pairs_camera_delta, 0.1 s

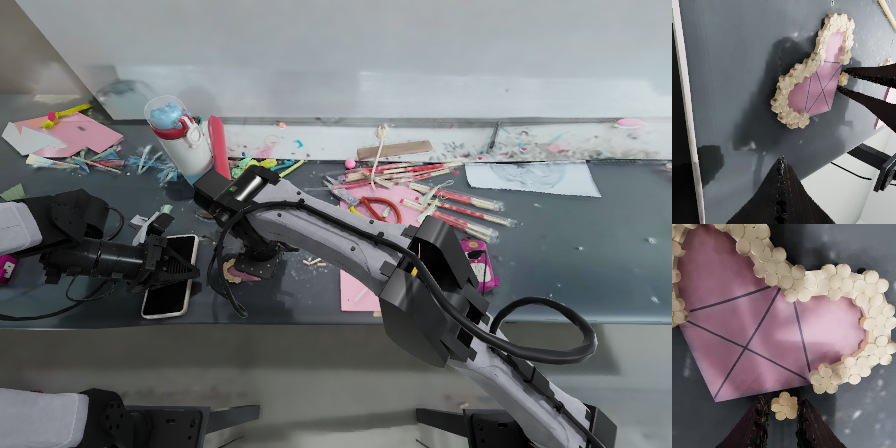R -138 81 589, -12 47 87, 28 -83 49, 16. L -266 90 543, 70 26 66, 69 -48 -54, 0. Camera 562, -1 -51 -86

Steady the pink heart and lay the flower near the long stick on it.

R: position x=+1 y=+3 z=+3 rotation rx=-0.5 ry=+0.4 rz=-0.3 grip=-11 | L: position x=+0 y=+0 z=+0 rotation rx=-0.1 ry=+0.0 rz=+0.0
